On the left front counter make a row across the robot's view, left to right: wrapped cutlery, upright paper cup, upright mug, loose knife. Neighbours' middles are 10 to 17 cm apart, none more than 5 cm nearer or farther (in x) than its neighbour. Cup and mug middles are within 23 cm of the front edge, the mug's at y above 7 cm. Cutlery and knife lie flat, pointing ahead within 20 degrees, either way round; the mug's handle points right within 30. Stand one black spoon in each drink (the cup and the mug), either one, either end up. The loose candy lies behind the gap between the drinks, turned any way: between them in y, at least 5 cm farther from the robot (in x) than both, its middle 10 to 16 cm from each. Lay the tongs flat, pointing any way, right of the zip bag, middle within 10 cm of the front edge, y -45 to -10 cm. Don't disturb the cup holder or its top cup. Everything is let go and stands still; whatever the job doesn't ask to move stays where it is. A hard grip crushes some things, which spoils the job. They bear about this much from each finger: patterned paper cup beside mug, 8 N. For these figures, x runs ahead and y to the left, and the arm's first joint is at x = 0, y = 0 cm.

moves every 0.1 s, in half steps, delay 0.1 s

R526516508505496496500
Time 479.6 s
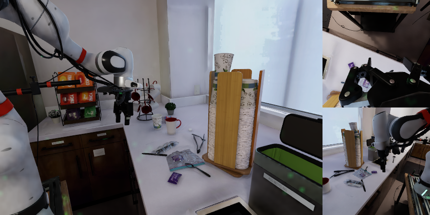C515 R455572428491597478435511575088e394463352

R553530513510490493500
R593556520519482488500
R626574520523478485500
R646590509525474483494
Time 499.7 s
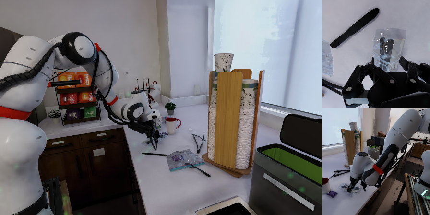C515 R480622490517596521432496573072e419489403

R413500617495512494490
R417504622495512494490
R420504629495512494490
R434504641495512494490
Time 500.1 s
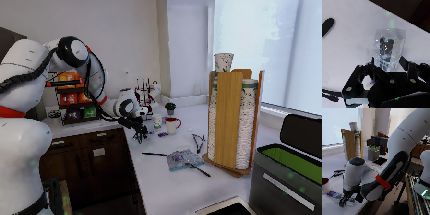C515 R462622506517597519435496576072e409493409

R445502652497512492490
R468502663497510492490
R484504671496510491490
R500508661497510490490
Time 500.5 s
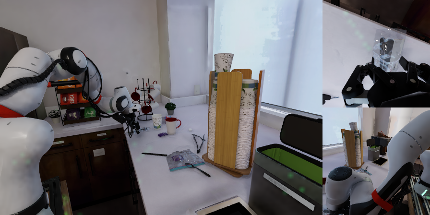C515 R451621525517597517438497578072e404503416

R505512652497510490490
R510534616498508491490
R513550586498506491490
R517554555498504491490
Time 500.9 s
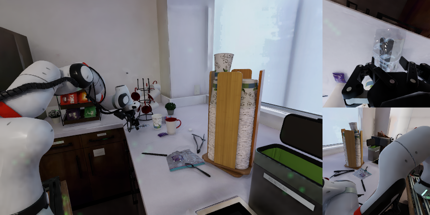C515 R449624541518597516440498580072e404517423

R518546537500504493490
R516530528501504494490
R513518523501504494490
R510506520501504494490
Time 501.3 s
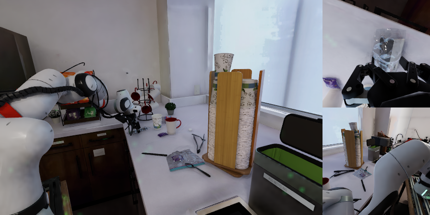C515 R450630543519597516440499580072e405525426

R508506517501504494490
R507504515499504496514
R508504514499504496512
R507504512499504496512
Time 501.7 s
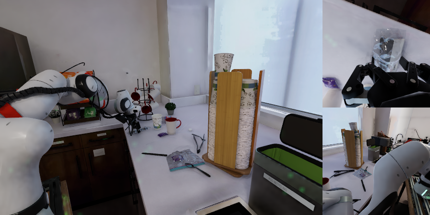C515 R450631544519597516440499580077e405527426

R507504512499504496506
R507498512
R508492514
R506492511
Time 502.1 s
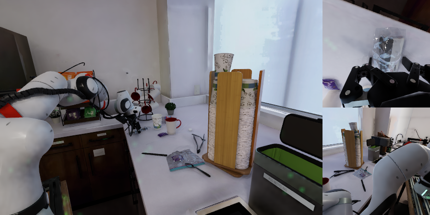C515 R451632544521597515441500581084e406528427

R505494506
R502494503
hold
hold
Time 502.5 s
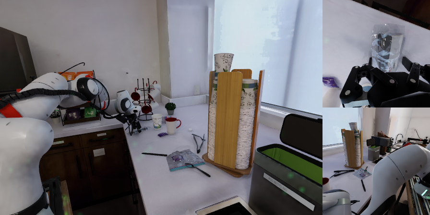C515 R451631546522596516441500581084e406530427

hold
hold
hold
hold
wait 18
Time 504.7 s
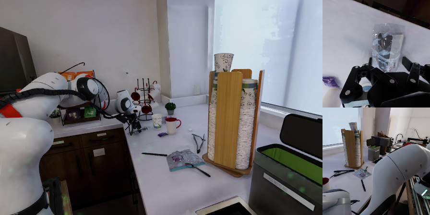C515 R451631545522596515442500581084e406529427

hold
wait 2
R498474501
R498448501
R512418499502500499500
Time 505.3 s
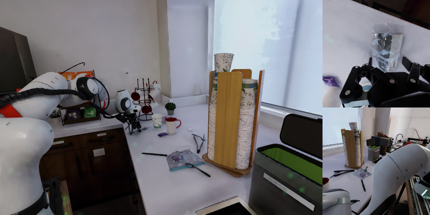C515 R451629546522596516442500581084e406527426

R525398493503500498500
R562396485508500494494
R596402477513500490494
R622412472517500489469
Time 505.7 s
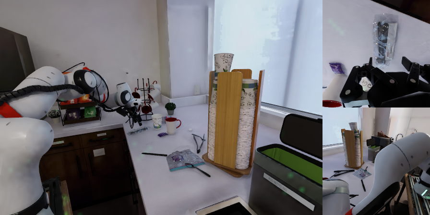C515 R457613546524595520442498582077e407519424

R636418474521500489474
R637422476523498487462
R633422479523498487472
R617434486521498489481
